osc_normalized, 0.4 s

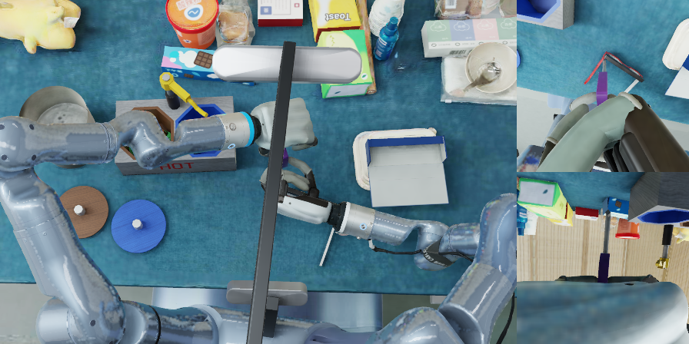R 344 -13 211, 94 28 -20, -30 95 -7, 11, tips -12 105 109, -27 119 132, -31 81 85, -49 78 81, -63 79 64. L 351 -11 248, -27 -6 -96, 33 -94 -3, 32, tips 17 97 120, 36 126 135, 29 80 71, 47 78 67, 63 84 55. Camera -44 -4 1356, 30 3 -95, 10 -99 0

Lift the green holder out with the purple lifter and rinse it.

[0.000, 0.000, 0.000, 0.000, 0.000, 0.000, 1.00, 0.000, 0.000, 0.000, 0.000, 0.000, 0.000, 0.000, 0.000, 0.000, 0.000, 0.000, 0.000, 0.000, 0.000, 0.000, -0.002, 0.004, -0.089, 0.000, 0.000, 0.000, 0.44, 0.000, 0.000, 0.000, 0.000, 0.000, 0.000, 0.000, 0.000, 0.000, 0.000, 0.000, 0.000, 0.000, 0.000, 0.000]
